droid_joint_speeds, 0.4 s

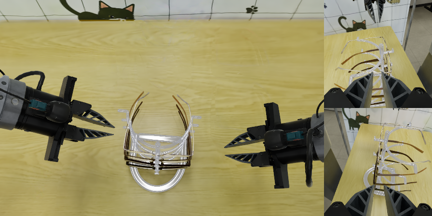R joints -32 10 10 -132 44 0 50, 223 -136 246, 2 77 -64, 100 4 8, 13. L joints 29 -5 -14 -126 -47 5 -54, 255 88 269, -6 -81 -58, -98 15 -9, 11. Camera 99 -10 849, 32 0 -95, 0 -100 0

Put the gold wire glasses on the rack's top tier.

[0.00, 0.00, 0.00, 0.00, 0.00, 0.00, 0.00, 0.86, -0.04, -0.06, -0.03, 0.12, -0.02, 0.00, -0.09, 0.87]
